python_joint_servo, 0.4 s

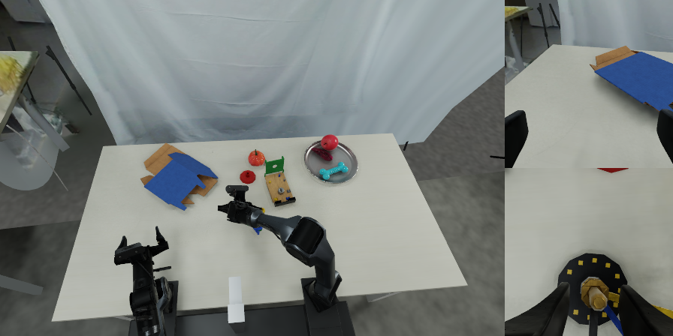R joints 27 110 -70 -34 45 80, 310 -2 81, 47 -3 -88, -7 -100 0, 37. L joints 14 1 -1 -1 21 2, 170 334 171, 92 30 -25, 31 -95 -2, 100. Camera -149 -11 1054, 56 -4 -83, -3 -100 3
right.servo_j([0.476, 1.920, -1.215, -0.589, 0.785, 1.399])
right.gripper.move(0.037)
left.servo_j([0.236, 0.026, -0.024, -0.011, 0.359, 0.033])
left.gripper.move(0.100)

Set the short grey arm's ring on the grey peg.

right.servo_j([0.466, 1.931, -1.214, -0.606, 0.774, 1.421])
right.gripper.move(0.032)
